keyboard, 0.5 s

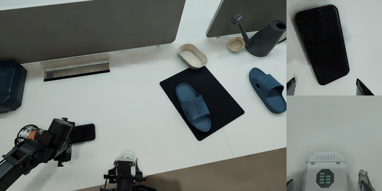R -65 745 22, 5 58 81, 100 -1 -6, 65. L -299 655 110, -12 93 35, 8 -34 94, 70. Camera 761, 0 91 42, 100 0 0

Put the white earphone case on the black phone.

R> x1
